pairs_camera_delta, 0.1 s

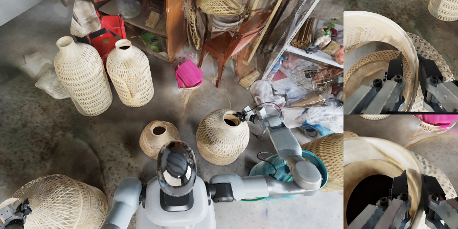R 453 -7 1248, -49 -20 85, 77 -56 31, 14. L -713 420 833, -46 -21 86, 79 -53 30, 16. Camera 1651, -1 -49 -87

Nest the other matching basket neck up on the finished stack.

R: position x=+0 y=+0 z=+0 rotation rx=-0.1 ry=+0.0 rz=+0.1 grip=-14 | L: position x=+3 y=+15 z=+33 rotation rx=+0.0 ry=+0.5 rz=+0.1 grip=-16
